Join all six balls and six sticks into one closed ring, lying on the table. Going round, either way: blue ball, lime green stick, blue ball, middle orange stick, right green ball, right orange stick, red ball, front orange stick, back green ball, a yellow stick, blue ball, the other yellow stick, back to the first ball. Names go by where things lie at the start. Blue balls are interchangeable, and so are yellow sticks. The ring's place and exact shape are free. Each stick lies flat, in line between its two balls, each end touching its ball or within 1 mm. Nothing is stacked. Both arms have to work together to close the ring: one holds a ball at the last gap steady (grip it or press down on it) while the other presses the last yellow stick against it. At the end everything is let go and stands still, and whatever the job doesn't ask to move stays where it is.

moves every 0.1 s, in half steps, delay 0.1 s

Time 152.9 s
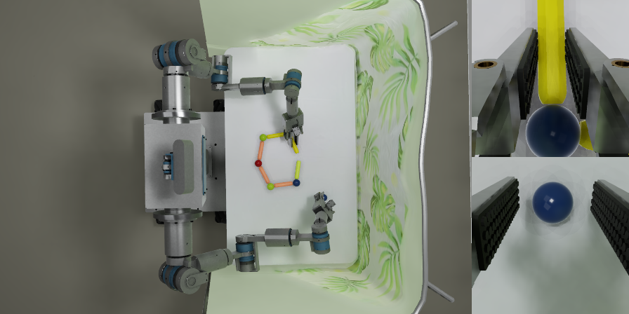C589 R613988207528594521560500420048e520934169 L578996268515584448408492461018e495950328

R499530502
R500518500
R500514500
R500520500
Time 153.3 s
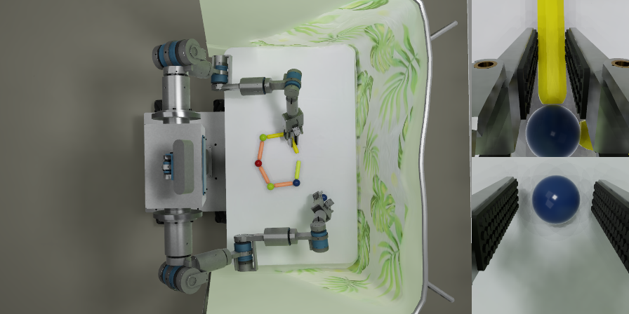C589 R613994207528594521560500420049e518935169 L578996268515584448408492461018e495950328

R500518500
R500512500
R500506500500500500476
R500502500500500500476
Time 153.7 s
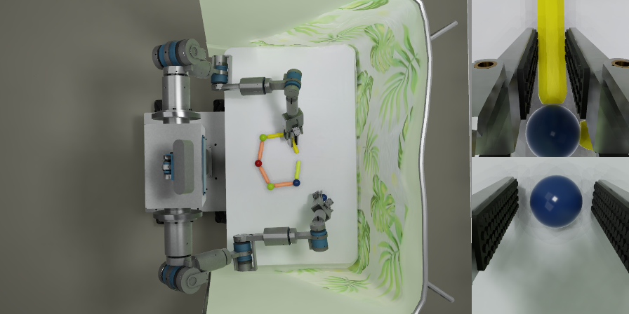C589 R614996207528594521560500420041e518936169 L578996268515584448408492461018e495950328

R500500500500500500485 L501500503500500500490
R500500500500500500492 L502500501500500500504
R500500500500500500492
R500500500500500500492
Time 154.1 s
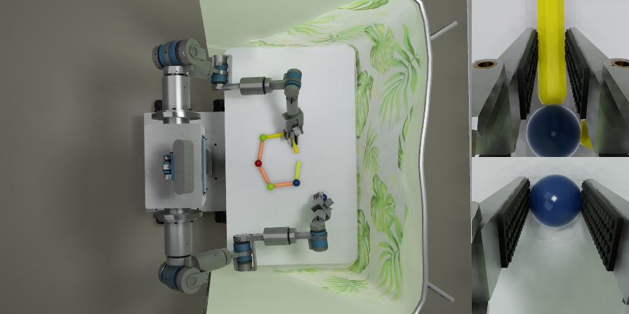C589 R614996207528594521560500420034e518936169 L579996268515584448408492461018e495950328

R500478500
R500456500
R500444500
R502438501
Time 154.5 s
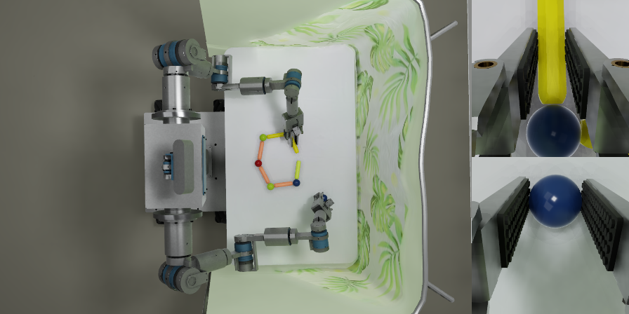C589 R613990207527594521561500421034e519934169 L579996268515584448408492461018e495950328

R502464501
R500490500
hold
hold
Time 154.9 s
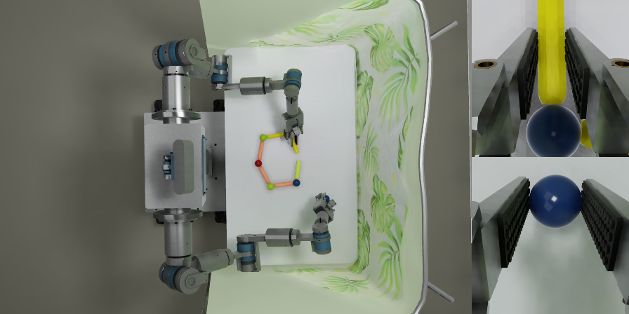C589 R613985207528594521561499421034e521932169 L579996268515584448408492461018e495950328

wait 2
R497500518500492500490e503496502
R485500567500470500490e510488510
R466500620500442500490e519478515
R445502649500424500490e525468520
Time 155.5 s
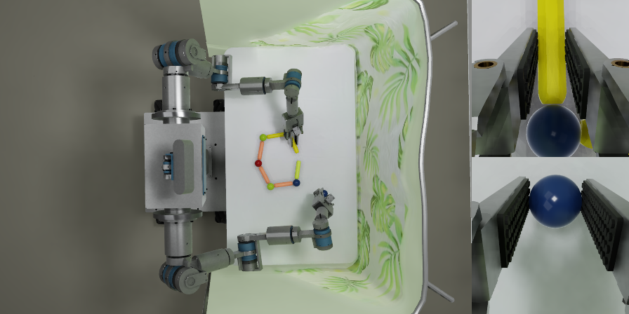C589 R609985220522594526577500436034e523930171 L579996268515584448408492461018e495950328

R428506652500416500490e527464524
R419512634500416500490e527460524
R425514604500424500490e527460521
R440512573500438500490e523462519
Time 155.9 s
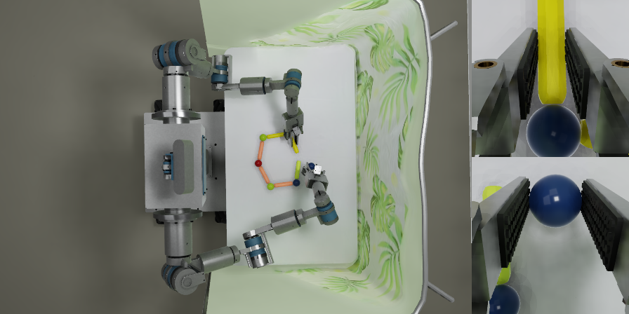C589 R593988249503594534600499493034e528923175 L579996268515584448408492461018e495950328

R458508544500456500490e519468515
R477506523500474500490e511480508
R493502507500490500490e505492503
hold
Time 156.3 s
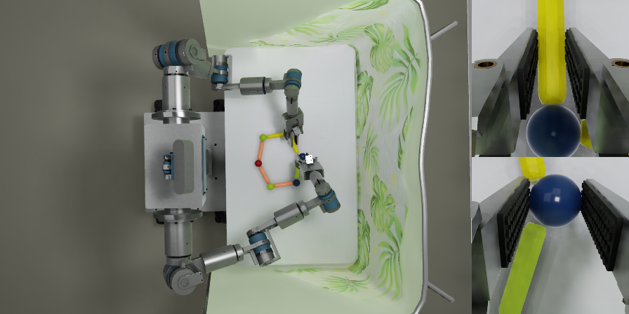C589 R587989255496594534599499515033e531918177 L579996268515584448408492461018e495950328

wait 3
R498504499
R496506499
R496508499
R497506498
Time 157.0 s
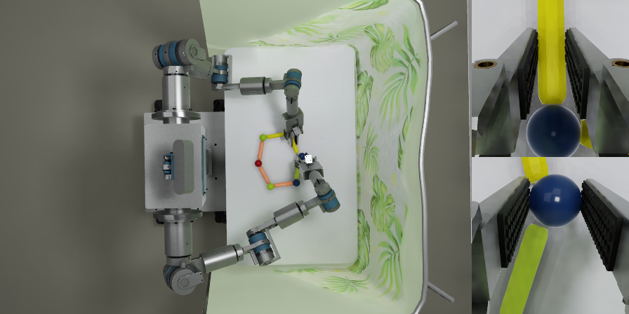C589 R587990255495594534599500515033e531918177 L579996268515584448408492461018e495950328

R497506498
R497506498
R498504499
R498504499
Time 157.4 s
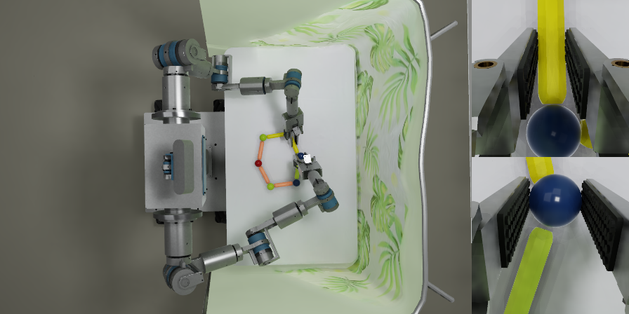C589 R586991255495594534599499516033e530920177 L579996268515584448408492461018e495950328

R498504499e490508510
R498506499e490508510
R497504501
R497504501
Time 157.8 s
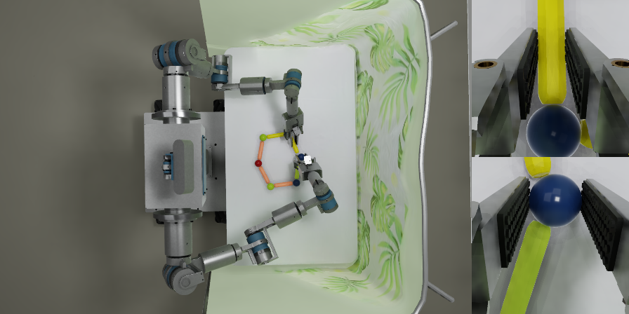C589 R586992254496594534599499515033e529920178 L579996268515584448408492461018e495950328

hold
R500504500
R500506500
R500506500
